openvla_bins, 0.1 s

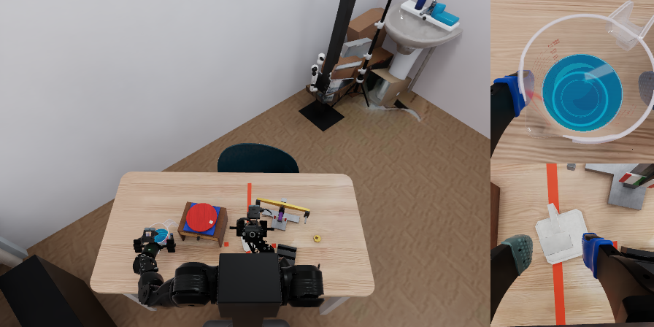R 27 252 1193, 4 12 99, 100 2 -4, 47. L -365 307 1275, 0 -34 94, 100 -1 -1, 95. Camera 1279, -1 -57 -82

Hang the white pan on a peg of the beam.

128 128 128 128 128 128 129 128 129 126 128 128 128 255
